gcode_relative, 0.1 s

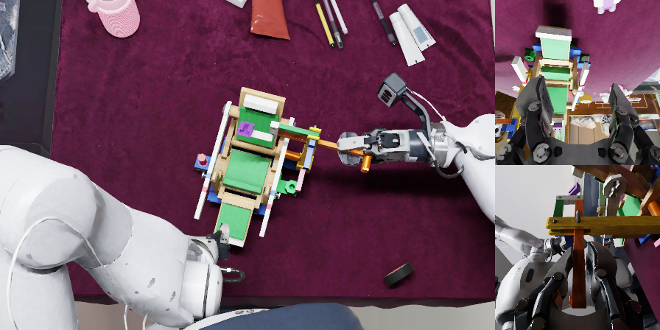R 427 -136 215, -3 100 -1, 0 -1 -100, 15. L 270 107 188, 41 -2 -91, 6 100 1, 76. Camera 118 21 1326, 24 0 -97, 2 -100 0

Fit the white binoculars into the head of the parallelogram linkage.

T1 G91 G1 X0.0 Y0.0 Z0.0 A0.0 B0.0 C0.0 S0.0
T2 G91 G1 X-0.9 Y18.2 Z-17.5 A0.1 B-0.8 C3.5 S76.8
